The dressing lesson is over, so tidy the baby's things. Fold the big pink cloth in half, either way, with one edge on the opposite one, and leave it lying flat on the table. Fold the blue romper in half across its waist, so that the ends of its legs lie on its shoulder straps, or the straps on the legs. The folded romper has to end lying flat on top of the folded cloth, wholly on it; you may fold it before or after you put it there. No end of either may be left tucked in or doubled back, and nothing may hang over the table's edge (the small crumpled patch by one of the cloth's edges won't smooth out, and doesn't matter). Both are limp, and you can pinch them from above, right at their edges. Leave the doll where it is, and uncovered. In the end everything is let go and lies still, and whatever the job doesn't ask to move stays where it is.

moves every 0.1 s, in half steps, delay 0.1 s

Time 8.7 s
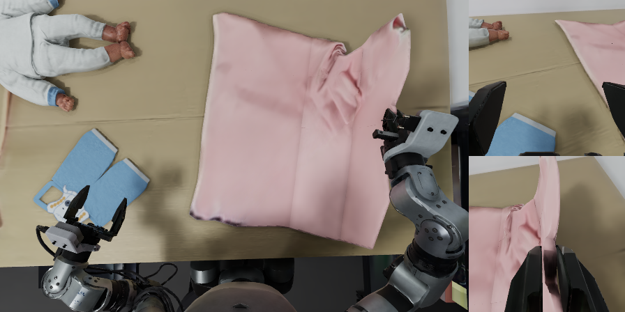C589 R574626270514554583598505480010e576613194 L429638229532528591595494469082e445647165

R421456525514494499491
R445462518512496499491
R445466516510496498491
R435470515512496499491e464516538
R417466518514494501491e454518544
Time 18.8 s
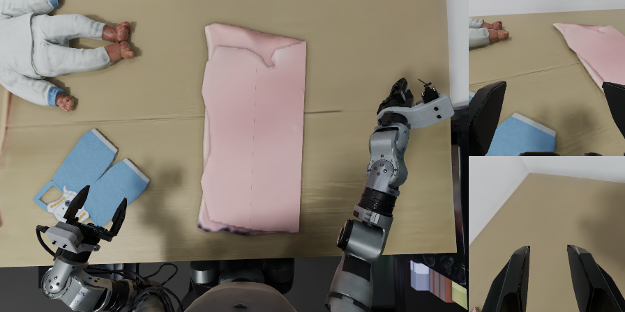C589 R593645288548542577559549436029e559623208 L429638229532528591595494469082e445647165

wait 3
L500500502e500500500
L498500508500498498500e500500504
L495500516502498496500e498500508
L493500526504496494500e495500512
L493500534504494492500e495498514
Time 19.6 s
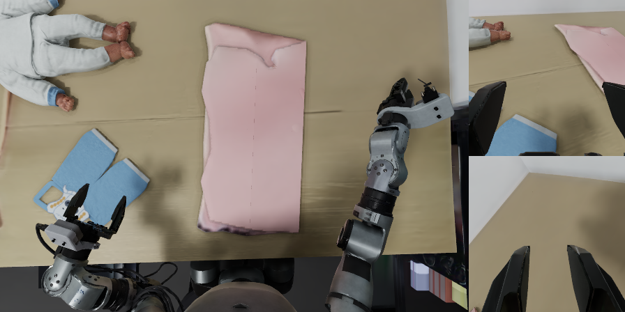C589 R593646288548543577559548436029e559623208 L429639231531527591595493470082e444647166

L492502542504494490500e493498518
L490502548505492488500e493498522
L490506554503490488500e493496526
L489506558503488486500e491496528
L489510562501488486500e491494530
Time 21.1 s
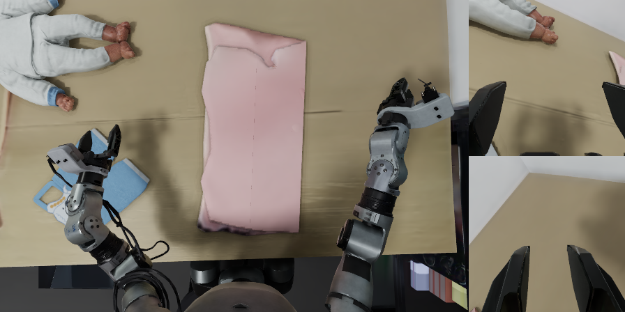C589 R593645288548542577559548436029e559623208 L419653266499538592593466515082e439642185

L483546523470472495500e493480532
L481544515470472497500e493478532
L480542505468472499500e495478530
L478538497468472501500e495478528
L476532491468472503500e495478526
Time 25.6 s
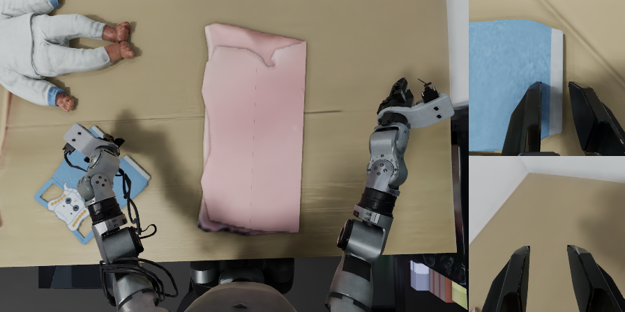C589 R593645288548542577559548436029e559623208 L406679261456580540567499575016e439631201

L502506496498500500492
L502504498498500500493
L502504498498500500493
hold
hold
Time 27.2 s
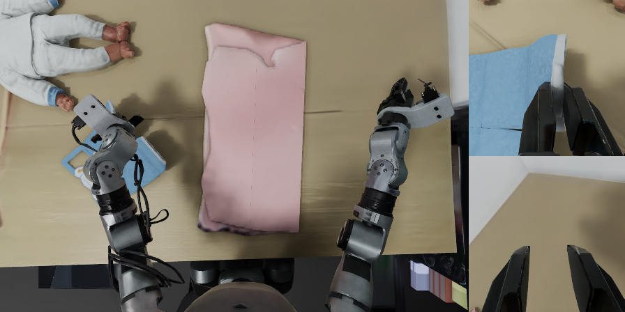C589 R593645288548542577559548436029e559623208 L425659274459578548575499566009e445626209

L557472531506514500493
L572468539508516498493
L547478526504510500493
L547484522504510500493
L559488523504512500493
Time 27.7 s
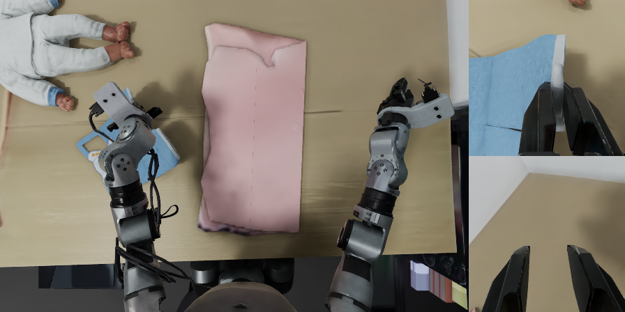C589 R593645288548542577559548436029e559623208 L437655279465577553581497558009e450625213

L575486527506516500493
L549484522506510500493
L549486516506508498493
L563486515506510498493
L581486516506514496493
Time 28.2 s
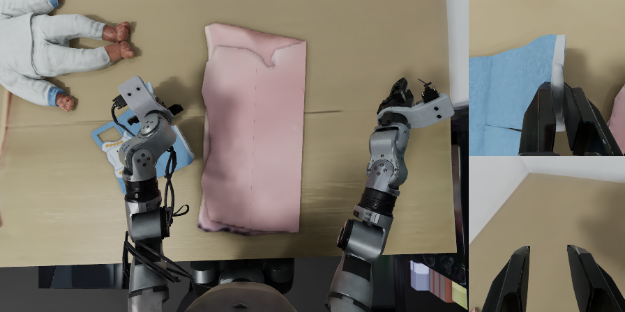C589 R593645288548542577559548436029e559623208 L451656282471578556587496550009e456624215

L553482514506510498493
L552482512506510498493
L564486509504510496493
L582486510504514494493
L554484508504508496493
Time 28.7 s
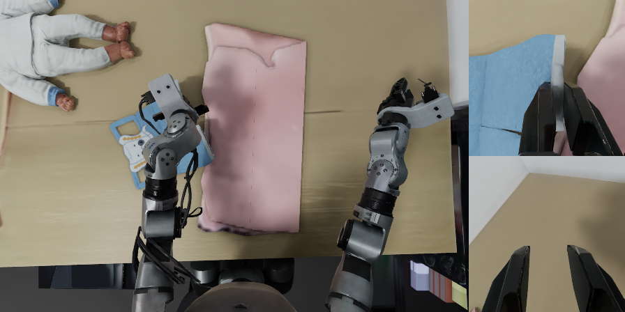C589 R593645288548542577559548436029e559623208 L467656283480578559591493541009e462624216

L552486506504508496493
L564486503506510496493
L582486500506514494493
L554482502506508496493
L554482502506508494493
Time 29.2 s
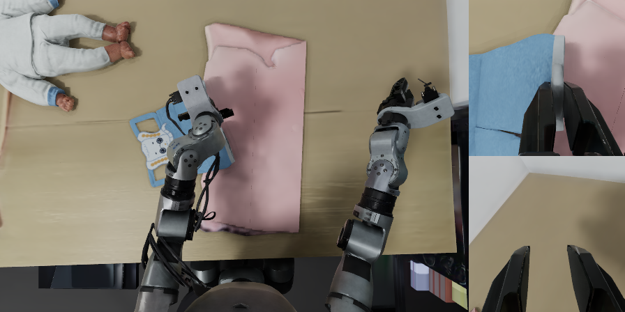C589 R593645288548542577559548436029e559623208 L481656282488579560594490533009e469624216

L566482499506510492493
L582484496504514490493
L556484500504510492493
L556486496504510492493
L568486491505512488493
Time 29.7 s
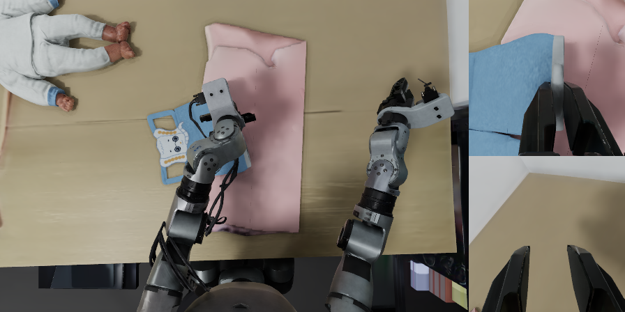C589 R593645288548542577559548436029e559623208 L494655281497580560595485525009e474624215

L583484488507514486493
L556484494506508490493
L558482493507508488493
L569484489507512486493
L585484484505514482493
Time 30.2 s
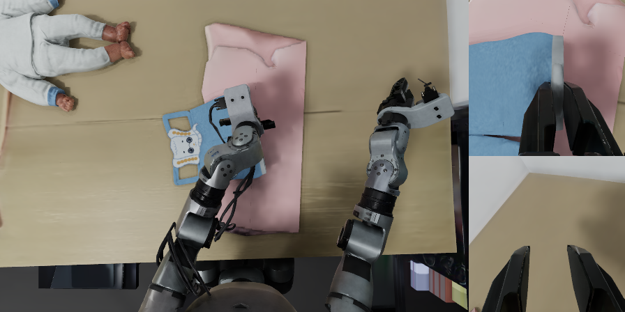C589 R593645288548542577559548436029e559623208 L508655278507579561596477518009e479624214

L558486491505510488493
L557486488505508486493
L567486483505510482493
L583486478505510480493
L557486486505506486493
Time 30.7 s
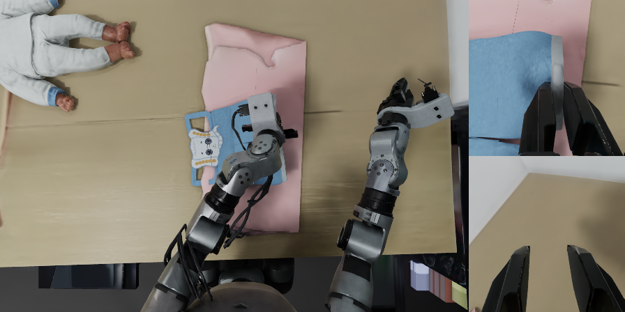C589 R593645288548542577559548436029e559623208 L523655273522577560594466510009e484624212

L555488486505506486493
L565484483505508482493
L581486474505510478493
L555488484505506484493
L555486484505506484493
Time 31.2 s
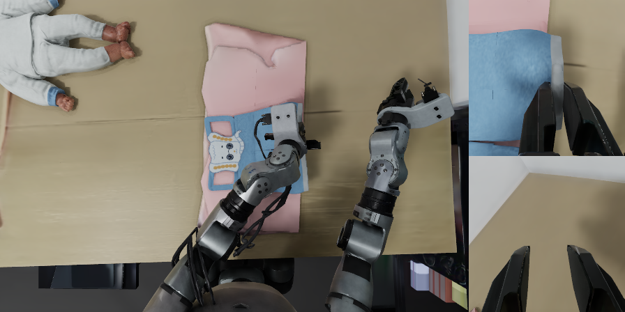C589 R593645288548542577559548436029e559623208 L537654267535574558589454504009e489624209

L563490479503506480493
L579488469503508476493
L555488482505506484493
L518474495507504488493
L492462500504502490493
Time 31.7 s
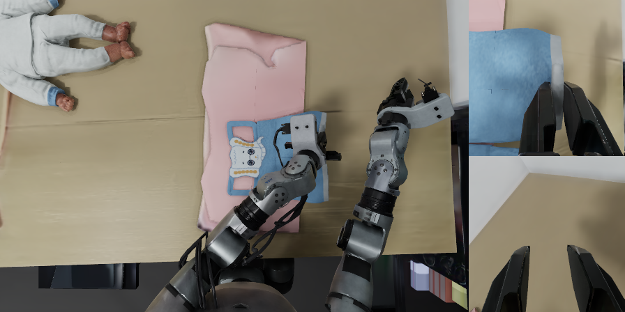C589 R593645288548542577559548436029e559623208 L549654262547569555582443501009e493624207

L476448499504502490493
L466444498504504492493
L456448500504504494493
L452452500504502494493
L452458498504502496493
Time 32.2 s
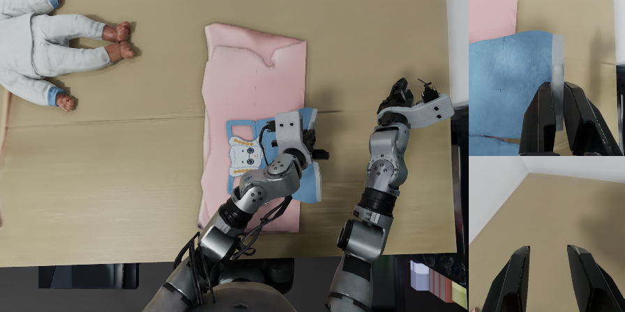C589 R593645288548542577559548436029e559623208 L540647263548567556581442500009e488629207

L450464498
L446472500502504498493
L444480500502504500493
L444486498
L446490498504504502493
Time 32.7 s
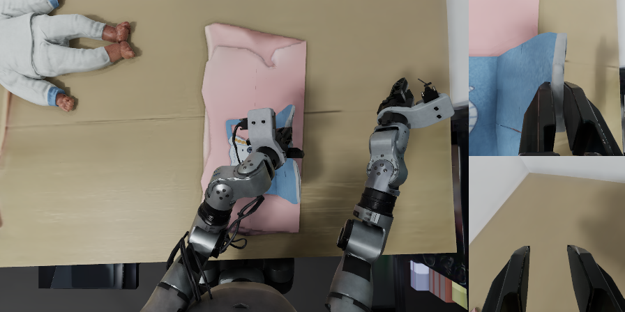C589 R593645288548542577559548436029e559623208 L526644264547568557582443500009e482632207

L446496498504502504493
L448502500504502504493
L450510500502502504493
L450514500502504506493
L452518498504504508493
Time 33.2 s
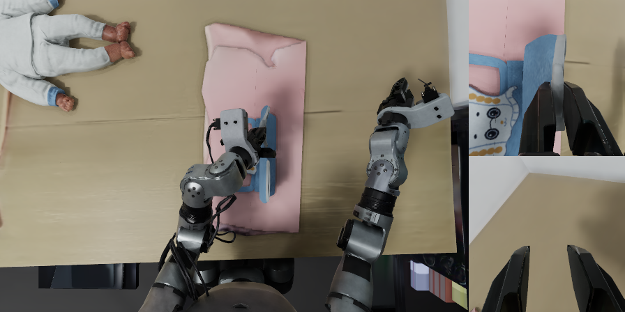C589 R593645288548542577559548436029e559623208 L513646264543570557585448500009e475636207

L456524498504504510493
L460530500504502510493
L462532502504502510493
L464538502503502514493
L466542502503502516493
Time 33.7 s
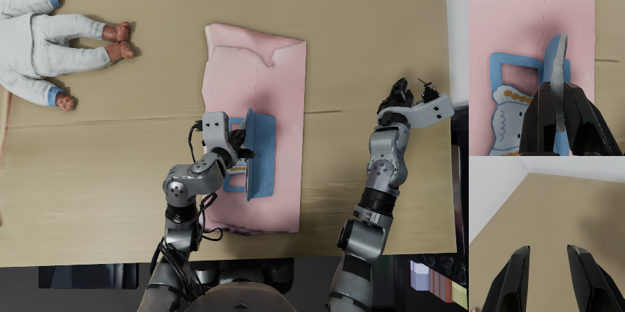C589 R593645288548542577559548436029e559623208 L501655264537574557590456499009e468639206

L476544503503502518493
L482540503503502520493
L488534501503502518493
L492520502504500510493
L494518502502500510493
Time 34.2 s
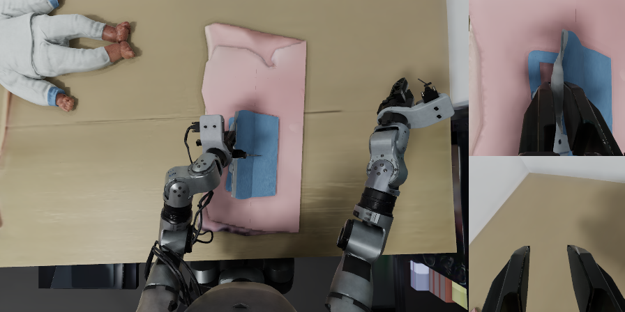C589 R593645288548542577559548436029e559623208 L496664264527577557595468497009e465640204

L496516502502500510493
L496518502502500510493
L496514502502500510493
L496516502502500510493
L494516500502500510493
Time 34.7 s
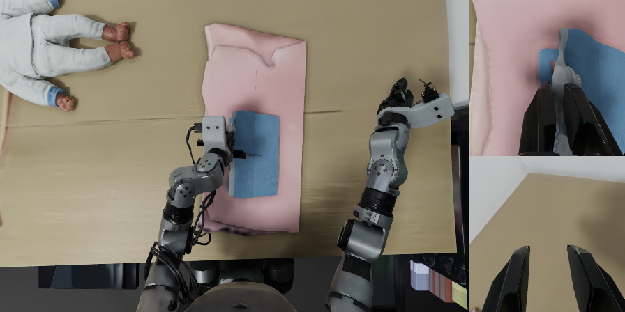C589 R593645288548542577559548436029e559623208 L495667264522579558597475497009e464641203

L494516500502500510493
L494512500500500508493
L496508500
L498504500
hold
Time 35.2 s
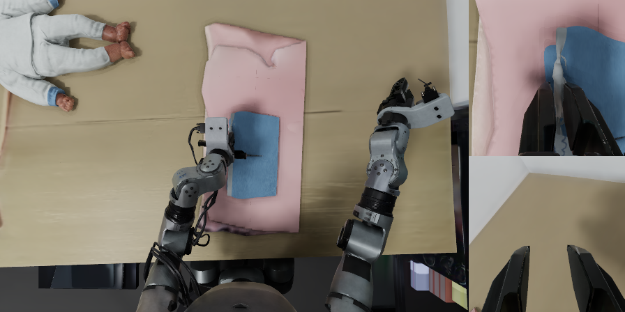C589 R593645288548542577559548436029e559623208 L494670264518580558598480496009e464641203

hold
hold
hold
L500498502502498500523
L500498502502498500523
L502498502500500498516
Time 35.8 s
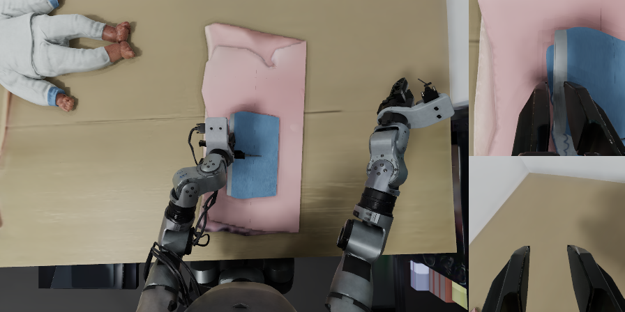C589 R593645288548542577559548436029e559623208 L494670264517580558598481497021e464641203

hold
hold
hold
hold
L500458500
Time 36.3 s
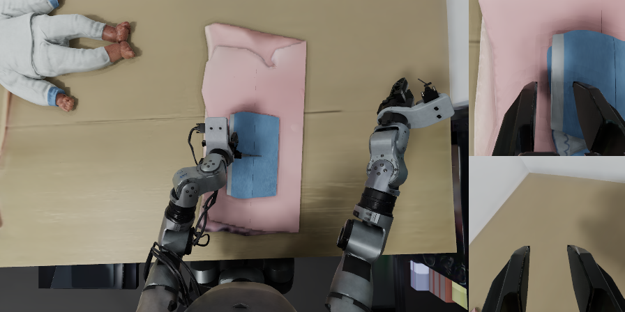C589 R593645288548542577559548436029e559623208 L494670264517580558598481497030e465640204

L500420500
L492396498506500498500
L478398497508500498500
L454406498516498499500
L440412497524498497500
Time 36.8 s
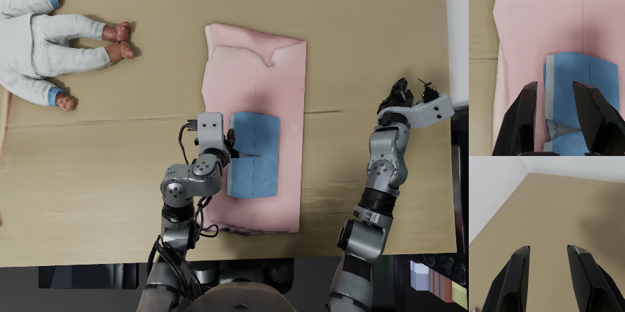C589 R593645288548542577559548436029e559623208 L491652265516577561598482498030e466637207

L422424499530496497500e428498495
L420430498534496496500
L458458496522500495500
L488478497510502496500
L500496498
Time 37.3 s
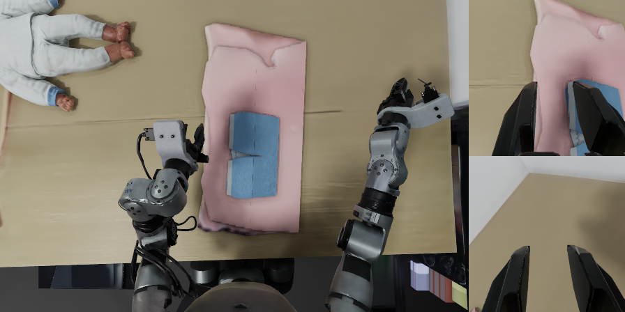C589 R593645288548542577559548436029e559623208 L476638265514563576598481497030e456636207

hold
hold
hold
hold
hold
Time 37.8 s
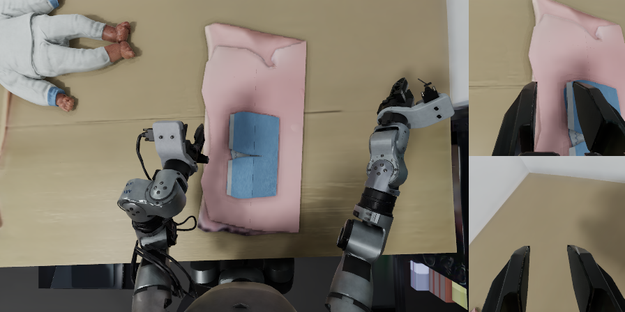C589 R593645288548542577559548436029e559623208 L477638265515563576598481497030e456636207

hold
hold
hold
hold
hold
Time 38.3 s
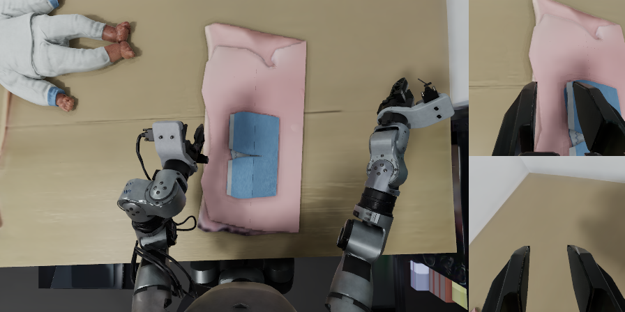C589 R593645288548542577559548436029e559623208 L476638265515563576598481497030e456636207

hold
hold
hold
hold
hold
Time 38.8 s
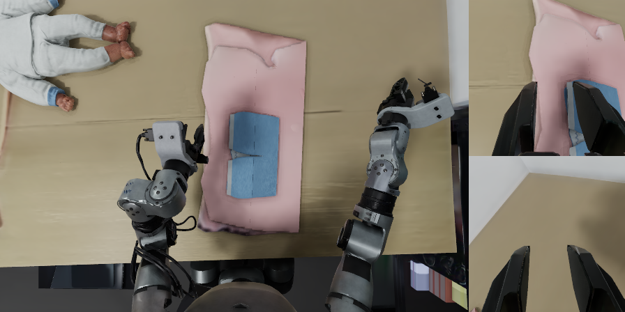C589 R593645288548542577559548436029e559623208 L476638265515563576598481497030e456636207

done
